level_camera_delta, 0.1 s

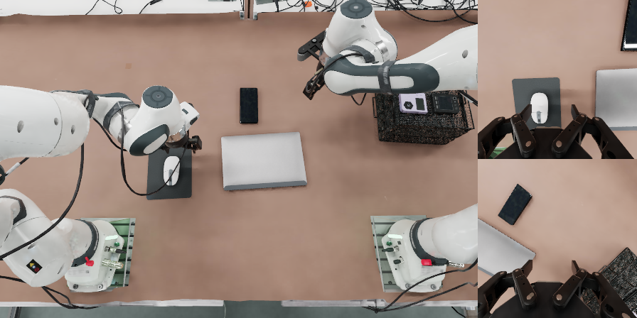R 266 850 537, 1 100 2, 80 -2 60, 88. L -211 936 350, -3 100 -2, 100 3 0, 88. Camera 1022, -1 95 32, 100 1 0

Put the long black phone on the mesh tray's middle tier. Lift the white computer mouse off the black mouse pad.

R462516518501513498500 L472499475502501496500
